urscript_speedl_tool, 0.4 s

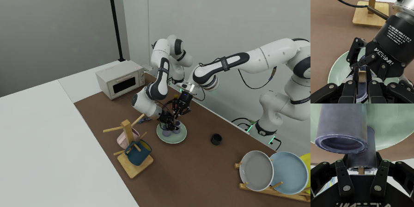R 144 724 598, 75 67 1, 0 -1 100, 55. L 128 641 599, -47 70 -54, -75 0 66, 14. Camera 787, 0 66 75, 100 0 0

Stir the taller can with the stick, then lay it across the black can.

speedl(in_tool([0.000, 0.000, 0.000, 0.00, 0.00, 0.00]), a=5) # right
rq_move(211) # right
speedl(in_tool([-0.030, 0.003, -0.018, 0.00, 0.00, 0.00]), a=5) # left
rq_move(254) # left
